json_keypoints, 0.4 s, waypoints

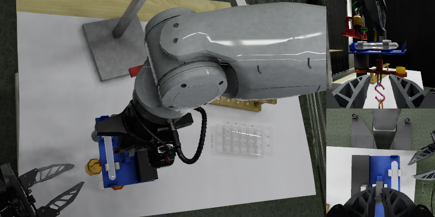R 242 0 291, -26 -3 -96, -6 100 -2, 10. L 202 84 194, 41 -91 10, -91 -41 -2, 28. Camera 149 203 924, 22 -38 -90, -10 -93 37
{"right": {"points": [273.8, 3.5, 406.5, 243.2, -15.4, 291.0, 241.4, 14.4, 290.5]}, "left": {"points": [153.3, 193.0, 182.8, 180.2, 74.1, 193.7, 223.9, 93.7, 194.8]}}

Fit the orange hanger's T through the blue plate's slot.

{"right": {"points": [298.9, -62.8, 440.8, 266.8, -58.8, 324.8, 275.6, -40.9, 324.7]}, "left": {"points": [153.2, 192.8, 183.1, 179.5, 73.6, 194.1, 224.7, 94.0, 195.0]}}
